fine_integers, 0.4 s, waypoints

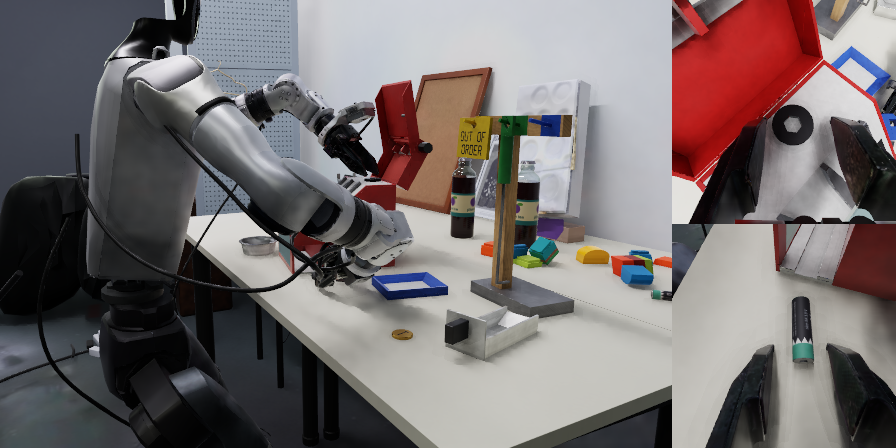R 241 -60 11, -15 81 -57, 98 17 -1, 37. L 375 60 170, 40 -64 -65, -83 -55 3, 43. Camera -95 -803 259, 42 89 -19, 91 -42 -1
24052,-5955,1052,-14745,-17475,-7602,3681,37488,5991,16997,22330,-11776,10053,4321

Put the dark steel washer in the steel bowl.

24052,-5947,1052,-14731,-17469,-7610,3670,37819,5891,16116,22389,-11814,10122,4378
